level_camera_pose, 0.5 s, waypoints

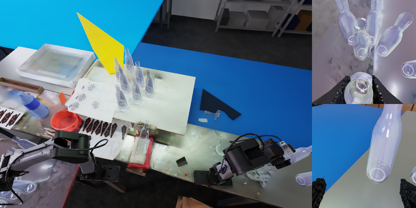R 658 853 279, 90 33 29, 30 0 -95, 94. L -690 782 115, -64 76 -14, -21 0 98, 30. Camera 960, -1 82 57, 100 1 0
R664713320590533529530500405094 L327696279436576486479500598030

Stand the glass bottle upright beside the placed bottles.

R649712329583537542546500411094 L329668280432572486480500598000
